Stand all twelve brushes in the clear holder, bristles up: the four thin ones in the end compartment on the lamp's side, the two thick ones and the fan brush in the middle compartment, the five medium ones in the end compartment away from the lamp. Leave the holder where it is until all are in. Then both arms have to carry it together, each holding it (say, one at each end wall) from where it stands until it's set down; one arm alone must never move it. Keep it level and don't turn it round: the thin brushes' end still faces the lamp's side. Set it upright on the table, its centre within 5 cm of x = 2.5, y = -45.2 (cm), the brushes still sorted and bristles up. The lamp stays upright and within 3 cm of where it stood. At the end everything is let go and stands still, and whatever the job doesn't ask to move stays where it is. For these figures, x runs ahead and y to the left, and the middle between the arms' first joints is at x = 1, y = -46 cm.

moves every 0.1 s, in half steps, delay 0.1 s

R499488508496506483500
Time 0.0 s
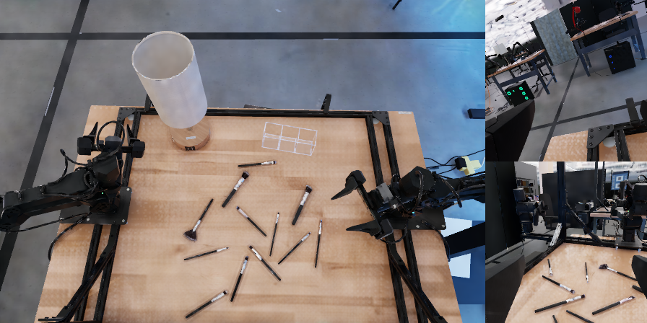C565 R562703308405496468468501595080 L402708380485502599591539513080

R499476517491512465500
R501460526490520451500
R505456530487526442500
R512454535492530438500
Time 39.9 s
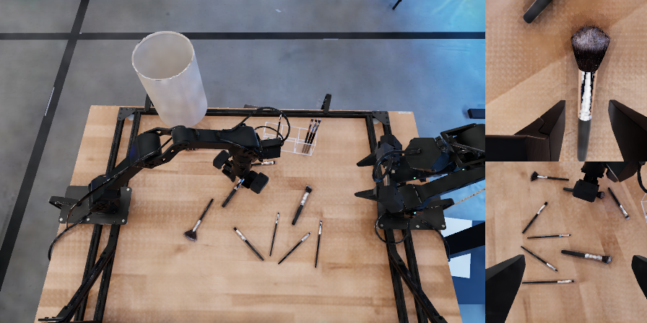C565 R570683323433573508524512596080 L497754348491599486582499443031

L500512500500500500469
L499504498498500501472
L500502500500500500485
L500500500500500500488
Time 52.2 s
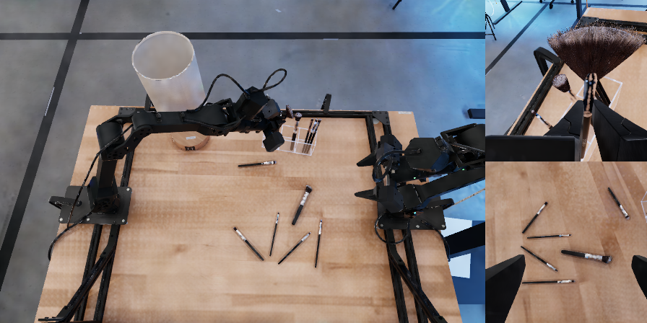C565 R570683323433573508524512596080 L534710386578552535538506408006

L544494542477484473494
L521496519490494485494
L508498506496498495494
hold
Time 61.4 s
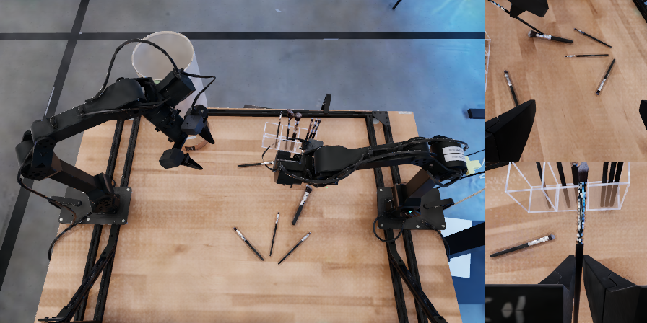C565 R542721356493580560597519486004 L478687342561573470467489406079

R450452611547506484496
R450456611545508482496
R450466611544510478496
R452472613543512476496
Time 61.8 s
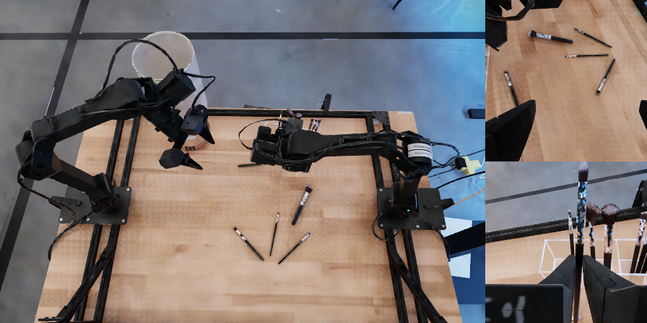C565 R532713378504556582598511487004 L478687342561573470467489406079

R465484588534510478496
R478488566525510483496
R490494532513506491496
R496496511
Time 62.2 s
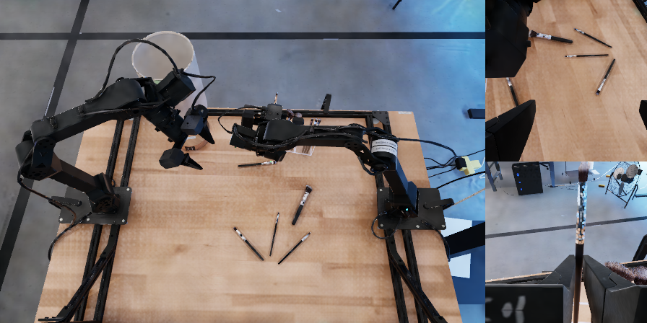C565 R525710395517536592598501482004 L478687342561573470467489406079

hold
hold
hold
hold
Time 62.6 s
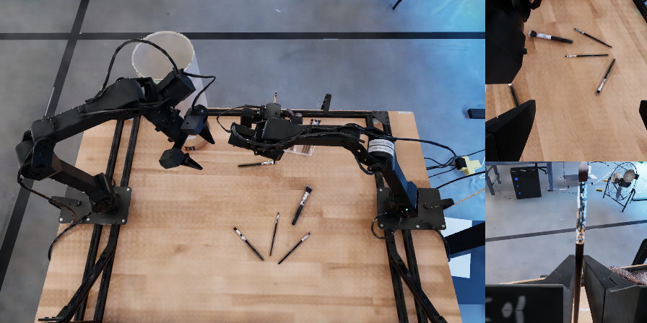C565 R525710395517535592598501481004 L478687342561573470467489406079

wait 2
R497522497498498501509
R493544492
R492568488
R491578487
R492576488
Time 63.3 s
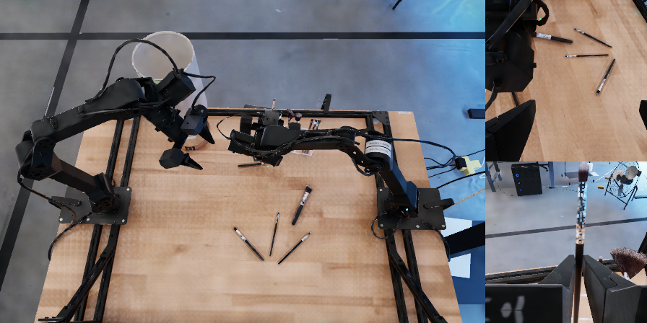C565 R524720394516536592598501482005 L478687342561573470467489406079

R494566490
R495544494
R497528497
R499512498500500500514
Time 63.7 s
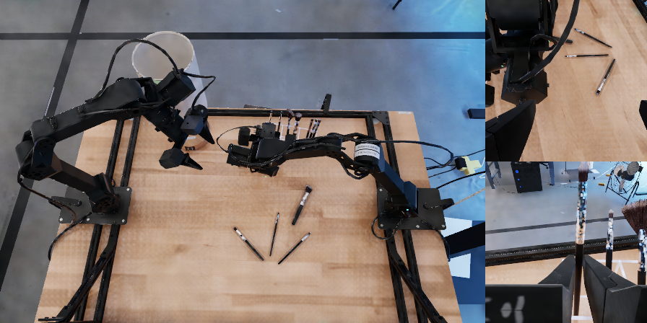C565 R523731392516536592598501482005 L478687342561573470467489406079

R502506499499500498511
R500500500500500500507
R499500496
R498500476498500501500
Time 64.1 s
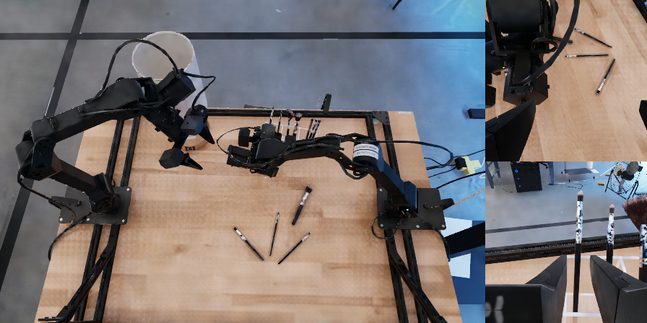C565 R523732391516536592598501482016 L478687342561573470467489406079

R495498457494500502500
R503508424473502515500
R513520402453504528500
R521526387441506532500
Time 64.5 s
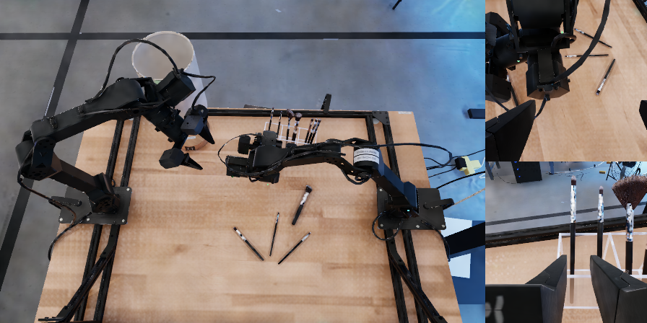C565 R523733380515547587598506481016 L478687342561573470467489406079

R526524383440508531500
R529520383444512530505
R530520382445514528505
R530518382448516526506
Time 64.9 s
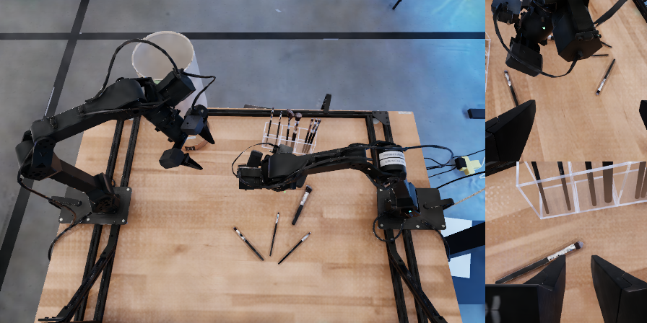C565 R528737357506579561594517469018 L478687342561573470467489406079

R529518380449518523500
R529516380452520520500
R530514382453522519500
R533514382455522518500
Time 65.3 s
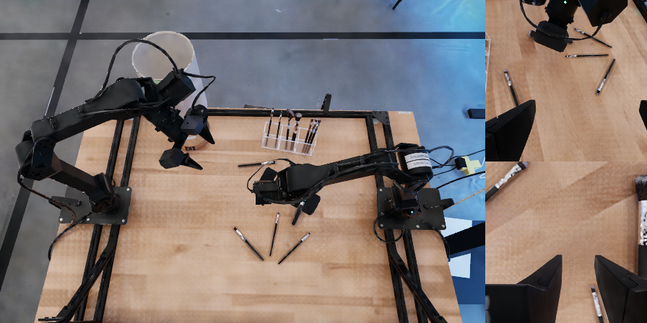C565 R534740333498595530585517451023 L478687342561573470467489406079

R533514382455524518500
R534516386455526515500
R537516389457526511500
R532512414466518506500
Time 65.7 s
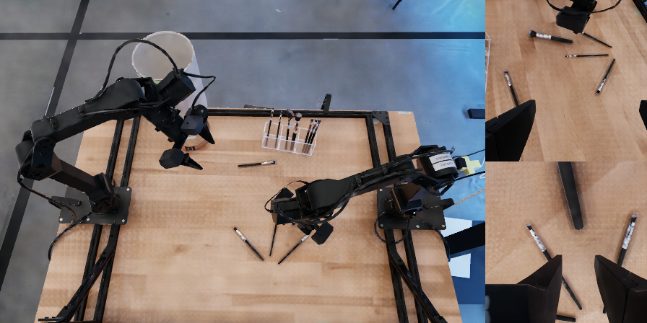C565 R541742309489599501574509433023 L478687342561573470467489406079

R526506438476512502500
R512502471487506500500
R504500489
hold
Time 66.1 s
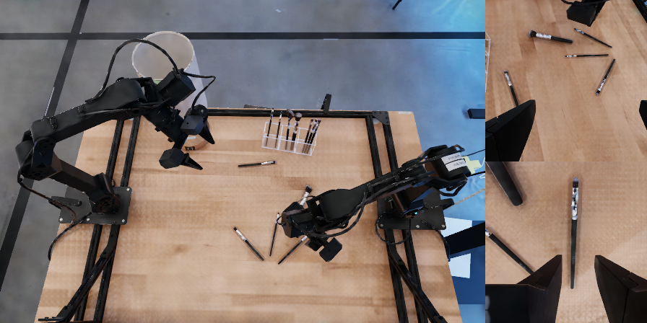C565 R545744299487598488568500426023 L478687342561573470467489406079

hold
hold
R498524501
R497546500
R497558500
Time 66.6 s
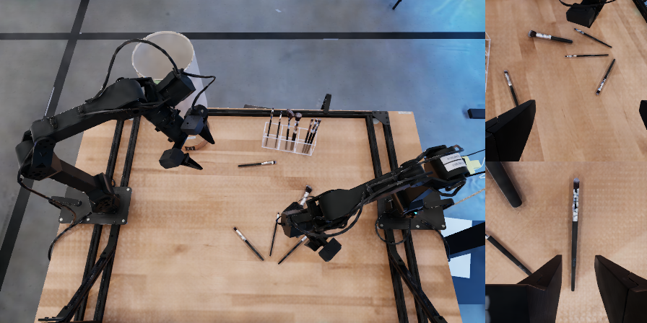C565 R545746299487598487568499426023 L478687342561573470467489406079

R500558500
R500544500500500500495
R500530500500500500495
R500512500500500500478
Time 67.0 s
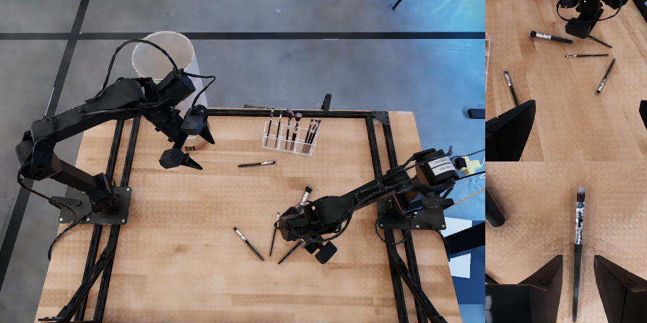C565 R545756299487598487568500426020 L478687342561573470467489406079

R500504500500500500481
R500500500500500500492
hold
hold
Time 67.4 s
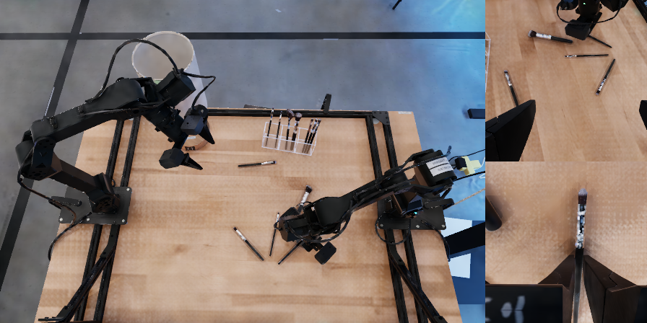C565 R544757299487598487568500426005 L478687342561573470467489406079

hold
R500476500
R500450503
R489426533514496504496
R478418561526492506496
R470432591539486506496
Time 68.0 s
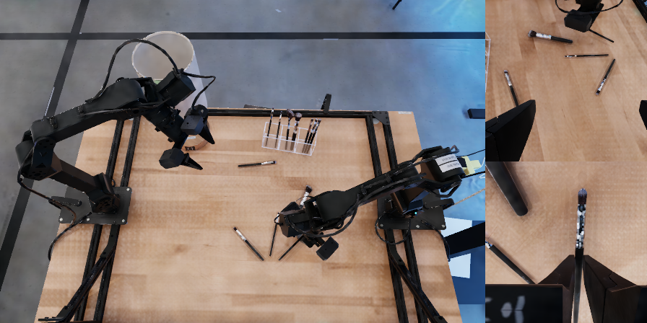C565 R543747302486599493569505428005 L478687342561573470467489406079

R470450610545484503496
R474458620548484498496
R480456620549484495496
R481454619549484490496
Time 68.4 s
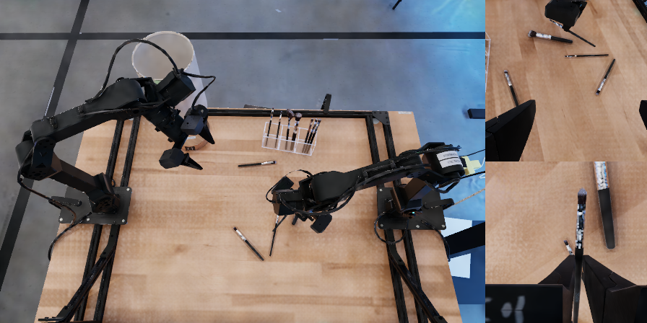C565 R538736324484596521576526441005 L478687342561573470467489406079

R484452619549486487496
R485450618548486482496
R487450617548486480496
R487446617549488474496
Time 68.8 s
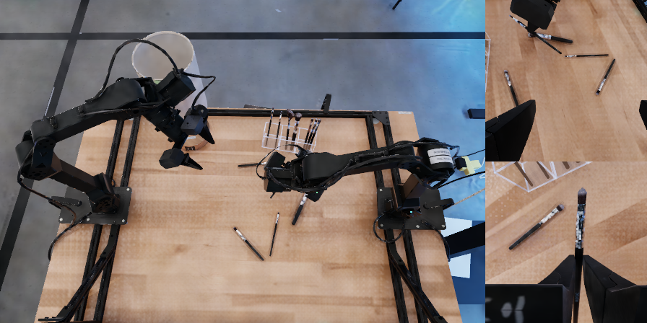C565 R534727348489585551585534460005 L478687342561573470467489406079

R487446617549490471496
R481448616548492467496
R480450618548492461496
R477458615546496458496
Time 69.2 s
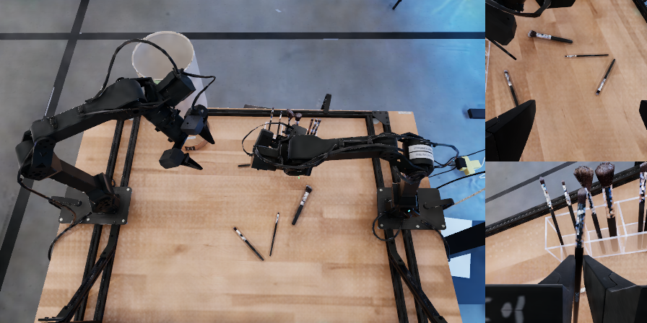C565 R531716372501565576594525477005 L478687342561573470467489406079

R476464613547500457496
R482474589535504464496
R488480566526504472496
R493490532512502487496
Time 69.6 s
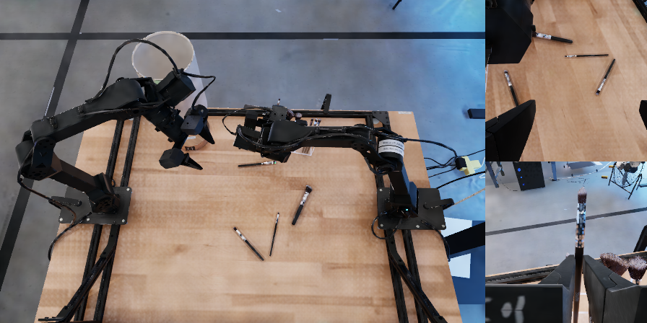C565 R527710392515539591598504482005 L478687342561573470467489406079

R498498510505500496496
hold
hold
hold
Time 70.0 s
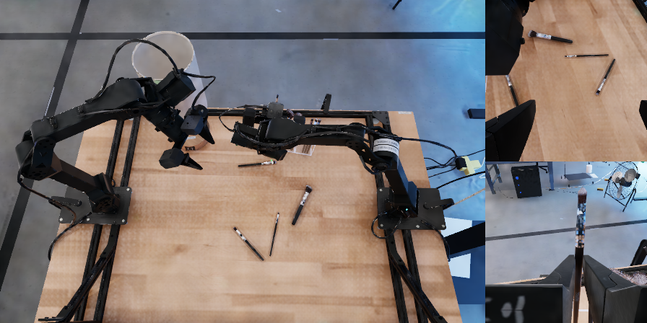C565 R527710395516535592598501482005 L478687342561573470467489406079

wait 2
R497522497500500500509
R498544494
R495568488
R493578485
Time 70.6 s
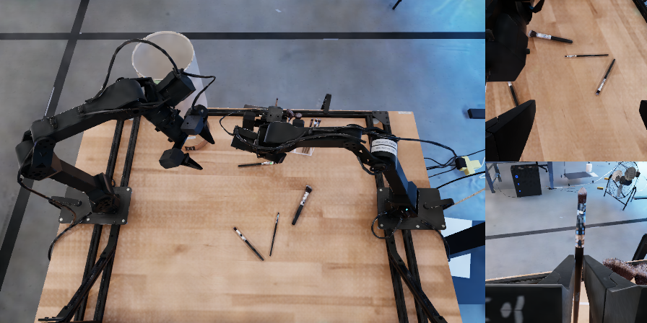C565 R526715394516536592598501482005 L478687342561573470467489406079

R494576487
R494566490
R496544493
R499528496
